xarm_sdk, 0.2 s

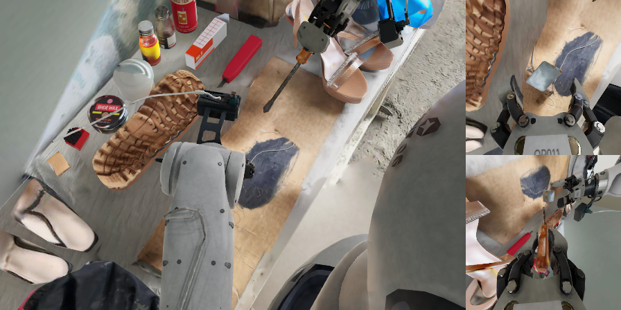R 356 -284 156, 11 79 -60, 9 59 80, 16. L 383 -58 46, 21 -46 -86, -91 -42 0, 101. Camera 142 262 869, 26 -37 -89, -82 -57 0
right.set_servo_cartesian([356.4, -284.4, 155.7, 126.9, -0.3, 172.1])
right.set_gripper_position(109)
left.set_servo_cartesian([383.4, -57.6, 45.8, 179.7, -30.2, -65.2])
left.set_gripper_position(677)

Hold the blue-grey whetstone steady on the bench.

right.set_servo_cartesian([356.1, -284.4, 155.4, 126.9, -0.3, 172.2])
right.set_gripper_position(0)
left.set_servo_cartesian([386.8, -54.7, 46.3, 180.0, -29.8, -75.4])
left.set_gripper_position(672)
